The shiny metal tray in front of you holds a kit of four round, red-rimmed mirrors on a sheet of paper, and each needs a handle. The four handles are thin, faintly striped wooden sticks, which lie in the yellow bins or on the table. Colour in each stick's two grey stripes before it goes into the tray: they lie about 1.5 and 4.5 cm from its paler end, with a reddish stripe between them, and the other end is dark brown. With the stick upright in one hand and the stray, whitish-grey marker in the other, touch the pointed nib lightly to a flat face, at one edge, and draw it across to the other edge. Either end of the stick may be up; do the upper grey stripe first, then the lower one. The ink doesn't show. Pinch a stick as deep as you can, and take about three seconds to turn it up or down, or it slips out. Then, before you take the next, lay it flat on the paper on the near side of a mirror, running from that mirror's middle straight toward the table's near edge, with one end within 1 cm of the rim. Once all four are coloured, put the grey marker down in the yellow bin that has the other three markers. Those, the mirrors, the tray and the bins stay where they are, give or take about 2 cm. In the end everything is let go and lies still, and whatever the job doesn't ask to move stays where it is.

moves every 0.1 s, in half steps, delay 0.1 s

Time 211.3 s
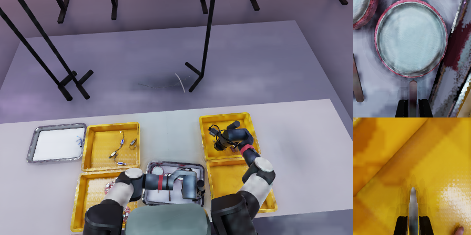C561 R560817374478596518564500577010e581726305 L520816299514599501599486509007e447739296

R500510500 L500510497
R502504501 L501506498e504492508
Le503490510
R500502500498498499514 L499500504502502501514
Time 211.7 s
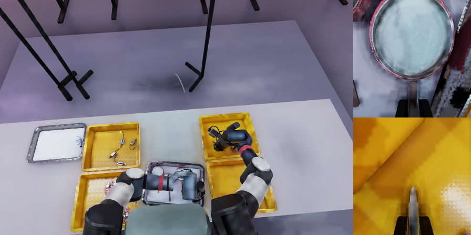C561 R559818374478596518564500577010e579727305 L520817299514599501599486509007e448739296

R502502501498498499511 L499500502502500501512
R500500500500500500507 L500500500500500500508
hold
R504502498
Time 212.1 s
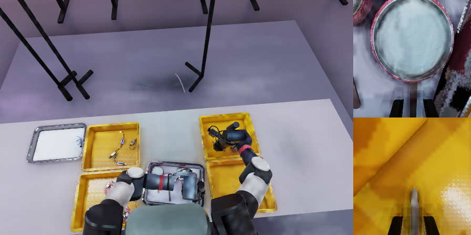C561 R559818374478596518564501577020e579727305 L520817299514599501599486508018e448739297

hold
hold
hold
hold
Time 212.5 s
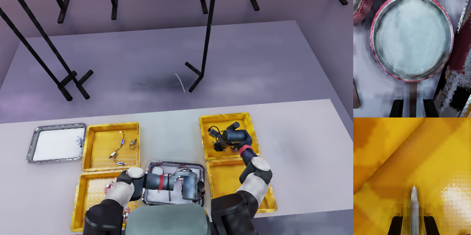C561 R559818374478596517564500577020e580726305 L520817299514599501599486508018e446738298

hold
R501482496 L484476501
R501464491 L470452504
R504438483 L450422509
R505420476 L435398508
R508410479 L432390513
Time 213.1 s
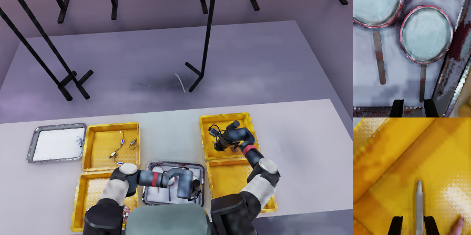C561 R559806370478596517564501577020e588721301 L510802299514599501599486508018e438735302

R506410477 L432390513
R503430482 L446414511
R504450488 L460436508
R500476493 L479468505
